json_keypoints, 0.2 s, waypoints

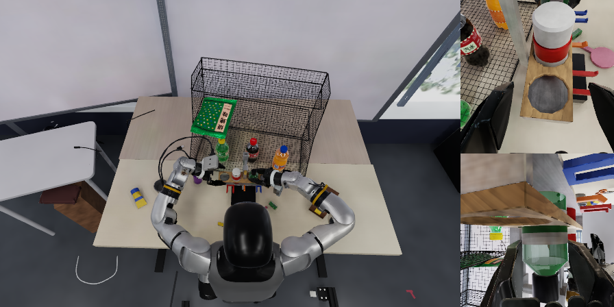R 325 -44 160, 40 78 -48, -89 45 -1, 36. L 326 73 156, 8 -82 -56, -100 -6 -6, 64. Camera -150 38 1027, 55 1 -83, 0 -100 -1
{"right": {"points": [277.2, -138.1, 217.2, 350.1, -56.9, 159.9, 299.5, -31.7, 159.2]}, "left": {"points": [316.8, 171.9, 223.7, 284.5, 70.7, 153.9, 368.2, 75.5, 158.6]}}

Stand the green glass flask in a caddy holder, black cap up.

{"right": {"points": [277.2, -137.9, 217.5, 356.9, -60.1, 160.3, 292.8, -28.1, 159.4]}, "left": {"points": [317.0, 171.9, 223.7, 284.3, 70.7, 153.9, 368.7, 75.6, 158.7]}}
